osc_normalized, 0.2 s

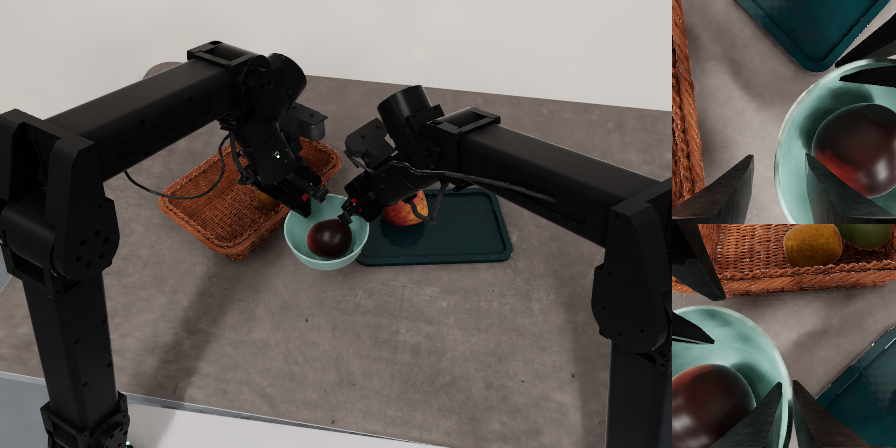R 373 46 133, 18 58 -79, 84 -51 -18, 6. L 356 122 140, 7 -28 -96, -59 -78 19, 29. Camera -135 -2 722, 62 8 -78, 13 -99 0

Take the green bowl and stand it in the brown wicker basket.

[0.000, 0.000, 0.000, 0.000, 0.000, 0.000, 1.00, 0.005, -0.008, -0.032, 0.000, 0.000, 0.000, 0.36]
